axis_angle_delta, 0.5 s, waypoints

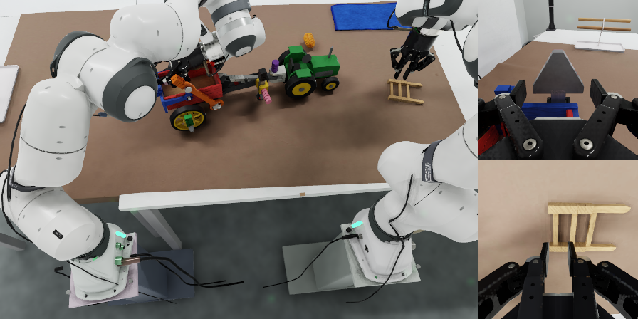R 461 -561 74, -18 4 -98, -22 -98 0, 25. L 438 235 158, -24 95 -21, 97 25 0, 78. Camera -235 17 914, 44 -3 -90, -6 -100 0

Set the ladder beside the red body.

right position: -0.3 0.5 -4.3; rotation: -0.34 -0.05 -0.94 1.3; gripper: 2.6
left position: -0.1 0.1 4.6; rotation: 0.40 0.74 -0.54 0.2; gripper: 7.8
